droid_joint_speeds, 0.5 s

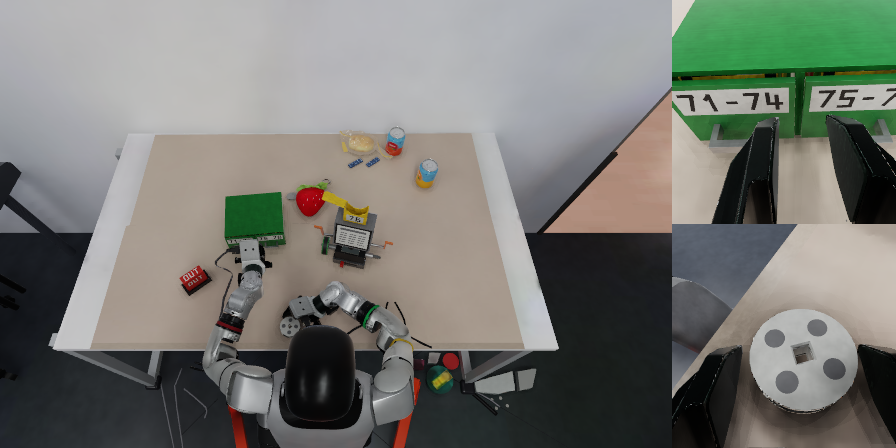R joints -58 -17 62 27 22 2 67, 204 103 12, -43 73 -54, 87 50 -1, 67. L joints -31 40 -12 0 -53 33 30, 417 225 66, 91 16 -39, 17 -99 -1, 26. Camera -108 -15 1107, 51 1 -86, 5 -100 2

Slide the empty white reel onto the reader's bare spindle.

[0.00, 0.00, 0.00, 0.01, 0.00, -0.01, 0.00, 0.35, 0.00, 0.00, 0.00, 0.00, 0.00, 0.00, 0.00, 0.69]
